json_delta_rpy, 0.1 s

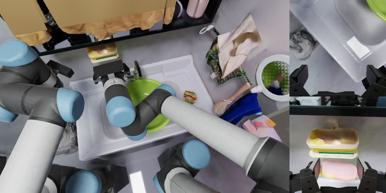R 403 29 503, 91 5 -41, 5 -100 0, 53. L 331 238 429, 0 2 -100, -65 -76 -1, 85. Camera -4 -8 1011, 42 -11 -90, -26 -97 0

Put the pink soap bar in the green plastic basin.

{"right": {"position": {"x": 2.3, "y": -1.2, "z": -5.9}, "rotation": {"roll": 0.3, "pitch": 0.5, "yaw": -0.6}, "grip": 0.15}}
